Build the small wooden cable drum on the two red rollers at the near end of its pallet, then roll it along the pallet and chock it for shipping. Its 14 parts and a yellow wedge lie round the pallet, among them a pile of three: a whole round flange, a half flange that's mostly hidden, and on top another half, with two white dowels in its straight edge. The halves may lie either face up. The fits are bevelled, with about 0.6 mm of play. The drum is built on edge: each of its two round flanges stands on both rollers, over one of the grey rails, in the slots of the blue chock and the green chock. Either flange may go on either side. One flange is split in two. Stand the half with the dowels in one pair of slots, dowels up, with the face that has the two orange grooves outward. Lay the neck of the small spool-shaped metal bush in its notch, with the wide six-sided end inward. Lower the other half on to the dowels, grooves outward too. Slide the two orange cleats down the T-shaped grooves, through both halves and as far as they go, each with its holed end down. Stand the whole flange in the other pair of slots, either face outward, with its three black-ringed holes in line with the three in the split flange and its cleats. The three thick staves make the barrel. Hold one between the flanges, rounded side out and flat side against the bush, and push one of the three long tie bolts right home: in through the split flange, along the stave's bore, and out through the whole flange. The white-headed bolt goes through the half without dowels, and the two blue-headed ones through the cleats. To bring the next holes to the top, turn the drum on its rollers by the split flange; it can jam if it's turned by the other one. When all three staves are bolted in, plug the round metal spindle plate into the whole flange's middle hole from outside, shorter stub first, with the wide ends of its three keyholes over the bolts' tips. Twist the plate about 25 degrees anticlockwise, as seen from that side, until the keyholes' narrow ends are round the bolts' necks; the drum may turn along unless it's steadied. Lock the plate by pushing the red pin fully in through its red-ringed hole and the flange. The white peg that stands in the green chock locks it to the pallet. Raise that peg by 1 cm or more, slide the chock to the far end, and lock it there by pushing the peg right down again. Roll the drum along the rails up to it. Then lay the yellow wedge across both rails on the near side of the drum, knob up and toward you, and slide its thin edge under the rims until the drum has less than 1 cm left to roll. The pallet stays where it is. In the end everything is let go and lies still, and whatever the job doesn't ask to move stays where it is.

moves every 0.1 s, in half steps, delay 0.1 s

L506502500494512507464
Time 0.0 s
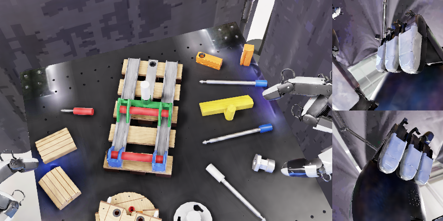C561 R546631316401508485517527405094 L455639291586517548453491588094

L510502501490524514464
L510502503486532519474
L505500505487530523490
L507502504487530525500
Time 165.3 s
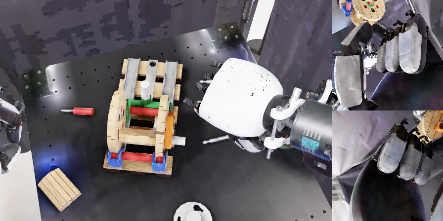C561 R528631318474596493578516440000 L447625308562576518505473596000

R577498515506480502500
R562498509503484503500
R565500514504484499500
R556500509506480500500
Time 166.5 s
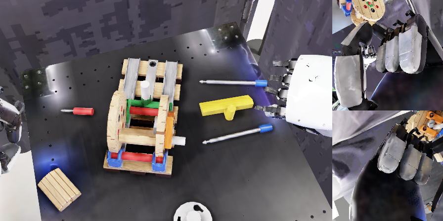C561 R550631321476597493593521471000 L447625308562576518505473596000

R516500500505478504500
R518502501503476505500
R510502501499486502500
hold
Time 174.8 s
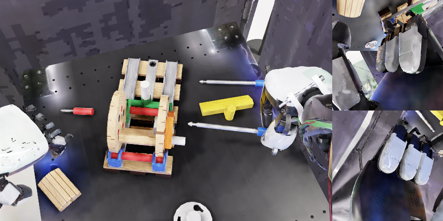C561 R543643321449586498488490401011 L450651307531594488558491581059

L508524500498514508505
L508520502498512506500
L506520502498510506500
L506520502498510506500
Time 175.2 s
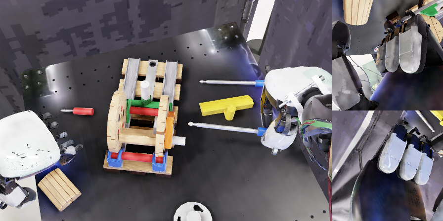C561 R543643321449586498488490401011 L451656307525596484565495576060

L506518500498510506500
L506518500498510506500
L504516499498510506500
L506516500498510506500
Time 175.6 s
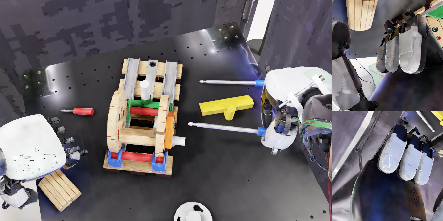C561 R543643321449586498488490401011 L451659307520596482569499572060

L504510501499506504500
L504506501
hold
hold
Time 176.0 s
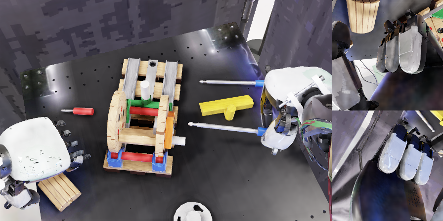C561 R543643321449586498488490401011 L452660307518597481571501570060

hold
L502514501
L502524501
L502524499
L504520499
L504518499
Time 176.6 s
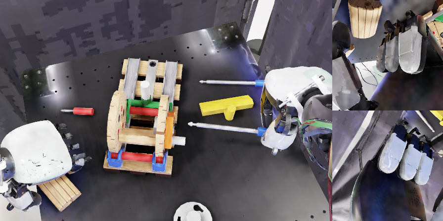C561 R543643321449586498488490401011 L452664307518597481571500570060

L502518499
L502514499
L502514501501500498493
L502516501501500498493
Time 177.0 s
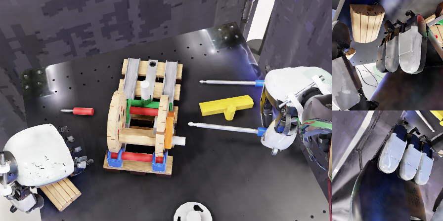C561 R543643321449586498488490401011 L452666307518597482571500570060

L501514498
L502508499500500500460
L505506497500502500460
L506504500500500500460
